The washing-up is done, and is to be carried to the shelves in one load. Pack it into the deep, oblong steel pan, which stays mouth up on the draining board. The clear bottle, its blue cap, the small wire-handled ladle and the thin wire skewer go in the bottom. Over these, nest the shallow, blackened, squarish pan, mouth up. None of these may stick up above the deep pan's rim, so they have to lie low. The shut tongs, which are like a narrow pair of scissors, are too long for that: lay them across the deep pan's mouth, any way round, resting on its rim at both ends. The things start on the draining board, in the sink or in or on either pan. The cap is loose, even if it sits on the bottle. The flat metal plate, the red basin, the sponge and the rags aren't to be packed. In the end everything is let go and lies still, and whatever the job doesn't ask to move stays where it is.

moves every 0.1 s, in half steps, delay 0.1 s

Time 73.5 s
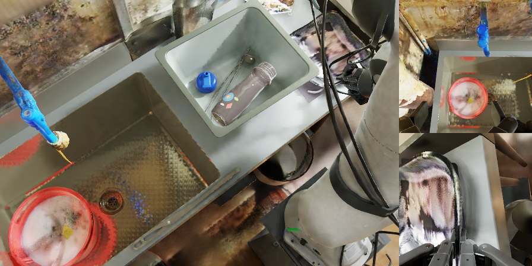C570 R598732376475582552535557426009e568575314 L395640260469586540579500561089e504595153

R496424507
R497438505
R498460503
R498486503
R499492506
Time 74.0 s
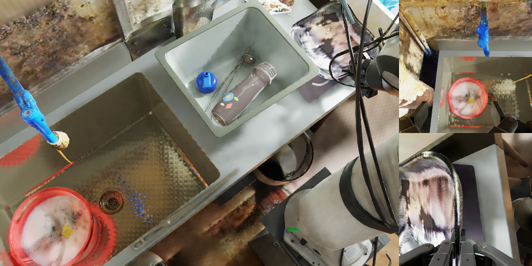C570 R598721376475582552535558426009e576569298 L395640260469586540579500561089e504595153

R499492509
R502492508
R502492508
R502492508
R501492510
R501492510
R500494507
R500496504
R500496504
R501470503
R502446501
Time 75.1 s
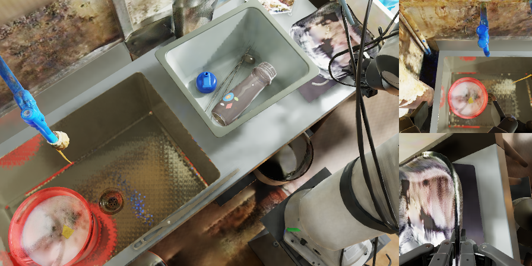C570 R598720376475581552535558426009e577569295 L395640260469586540579500561089e504595153

R504410498502498501491
R501396494502496501491
R498388496500494500491e495512335
R496380500499492497491e446512357
R476392504499474497491e436510405
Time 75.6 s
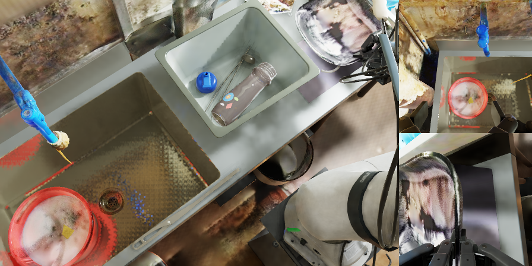C570 R598699376473580553536559428009e585569266 L395640260469586540579500561089e504595153

R455414508498458499491
R438454516497448501491
R443472524497446498491
R440484522498444499491
R439484519497444501491
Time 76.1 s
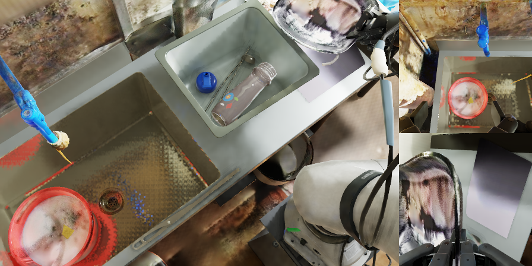C570 R585684378457582537564557449009e579570258 L395640260469586540579500561089e504595153

R439484519500446500491
R434488516499444502491
R430494511499444502491
R429496508497444501491
R425500504498446499491
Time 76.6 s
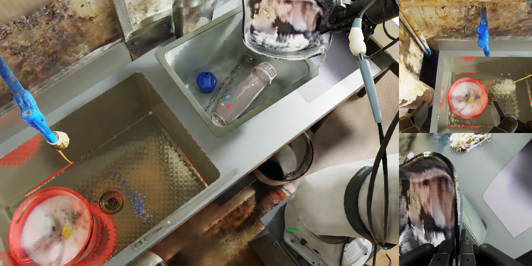C570 R567682381445583507583555492009e579567275 L395640260469586540579500561089e504595153

R420504500498446499491
R418512497497444501491
R417516494497444501491
R421514494497450501491
R426512495498454499491
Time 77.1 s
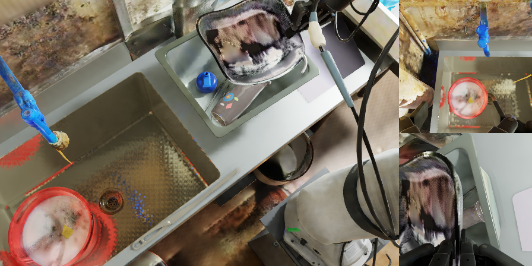C570 R546686380450584480577554533009e574567289 L395640260469586540579500561089e504595153

R449506495497468501491
R467504496496480500491
R487500499498492503491
R490494497
R494496499
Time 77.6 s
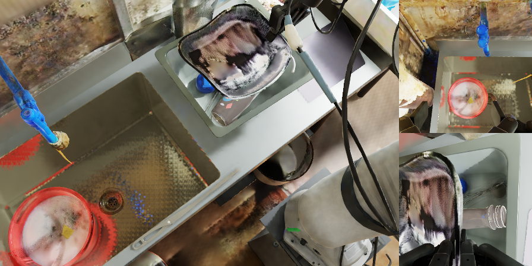C570 R539688379455584471571553546009e569568296 L395640260469586540579500561089e504595153

R495496497
R493496496
R493496496
R493496496
R493496496
R496498500
hold
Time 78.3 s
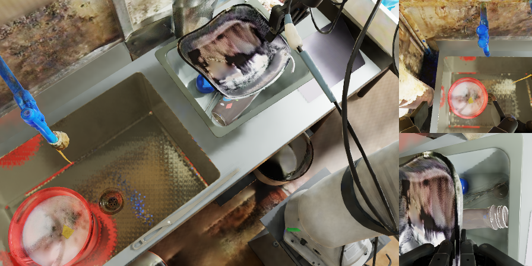C570 R539687379454584471570554546009e569568296 L395640260469586540579500561089e504595153

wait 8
R500518500504500493491
R500536500507502488491
R500550500510502483491
R499548497510500483491
R503538502510500483491
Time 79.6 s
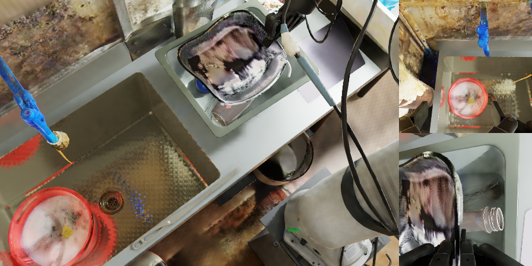C570 R539695379460588475575547547009e568568296 L395640260469586540579500561089e504595153

R504534500509500485491
R504528500508500486491
R504522500507500488491
R503510502504500493491
hold
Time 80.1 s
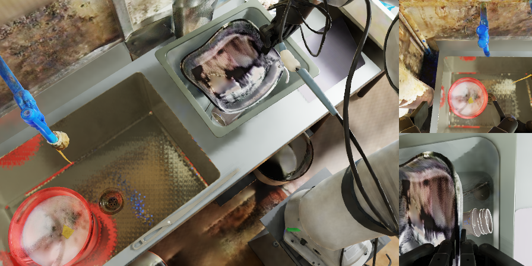C570 R539702379471594481579535550009e567568296 L395640260469586540579500561089e504595153

hold
hold
hold
hold
hold
hold
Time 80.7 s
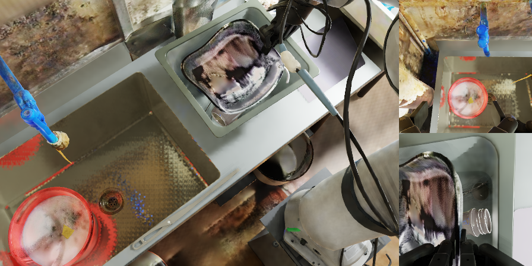C570 R540702380471594481579534550009e567568296 L395640260469586540579500561089e504595153

R500506500506500494491
R500514500509500489491
R497520498510500483491
R498518496510500483491
R500518500511500481491
R503522499512502484492
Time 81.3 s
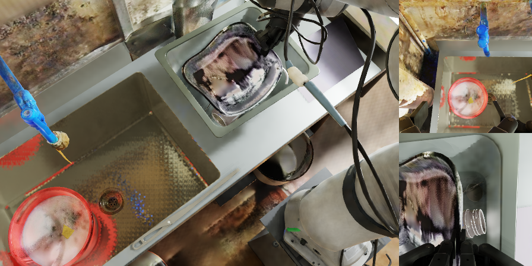C570 R539704380481598488582522552009e567568294 L395640260469586540579500561089e504595153

R503524499507500488491
R501524498507500488490
R501524498508500486489
R501526498508498486489
R499524497506498490487
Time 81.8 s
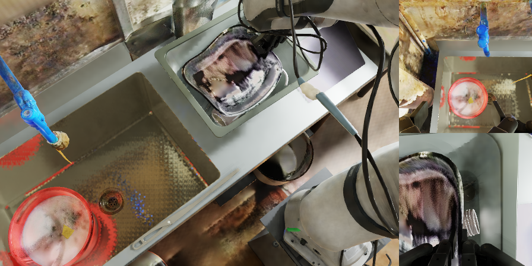C570 R540707380491600495584510553013e567568293 L395640260469586540579500561089e504595153

R499524497506498490487
R499522497505498491486
R499520497
R499514497499498497484
R498514499501498498484
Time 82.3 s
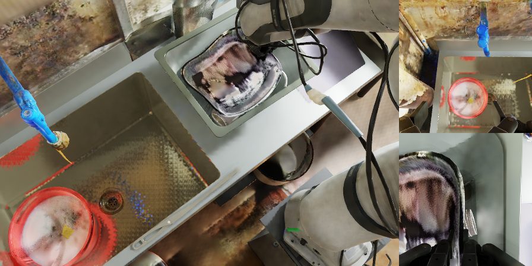C570 R540708380496600498585504553016e566568293 L395640260469586540579500561089e504595153

R498514499501498498484
R498514499
R498514499
R498512499
R497512498501498498514
R495512497501498498507
R494514494501498498513
R492512493501500498512
R495510497501500498505
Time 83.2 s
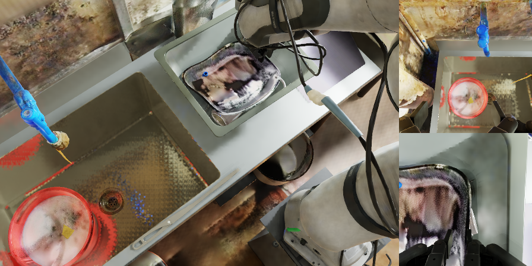C570 R539709379497600498585504553027e566568293 L395640260469586540579500561089e504595153

R498508499
R500508500
R500508500
R500508500
R500508500
R501508498
R499506497
